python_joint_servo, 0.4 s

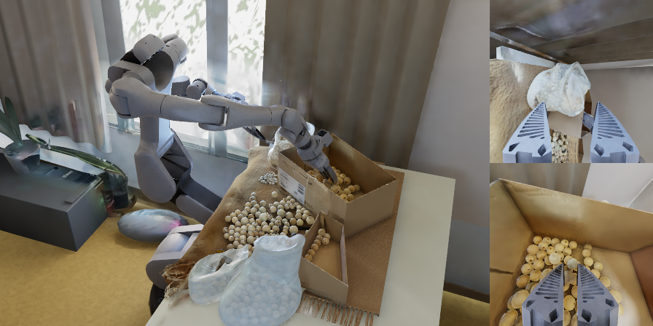R joints 8 -7 -112 -66 95 -38 -1, 652 149 68, 38 41 -83, 84 -53 13, 31. L joints 154 -17 -14 -164 -97 20 25, 359 268 174, 93 1 -37, 37 -2 93, 119. Camera 880 -1466 1232, -28 78 -56, 94 34 0
right.servo_j([0.145, -0.119, -1.959, -1.145, 1.656, -0.662, -0.018])
right.gripper.move(0.031)
left.servo_j([2.685, -0.293, -0.244, -2.854, -1.693, 0.346, 0.434])
left.gripper.move(0.119)

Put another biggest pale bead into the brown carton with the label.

right.servo_j([0.308, -0.295, -1.919, -1.369, 1.767, -0.804, -0.052])
